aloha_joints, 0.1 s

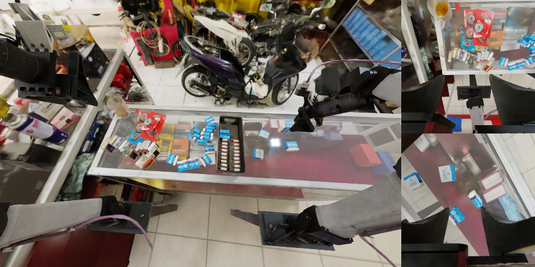R joints -18 109 87 -64 -35 -71, 365 -354 93, 23 54 -81, 83 -55 -13, 62. L joints 11 85 109 -87 6 10, 274 353 300, 47 -2 -88, -1 -100 1, 87. Camera 53 5 550, 47 5 -88, 6 -100 -2
[0.192, 1.485, 1.910, -1.517, 0.106, 0.178, 1.00, -0.315, 1.906, 1.522, -1.118, -0.618, -1.239, 0.71]

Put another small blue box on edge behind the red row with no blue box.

[0.192, 1.485, 1.910, -1.517, 0.106, 0.178, 1.00, -0.234, 2.037, 1.754, -1.342, -0.473, -1.678, 0.71]
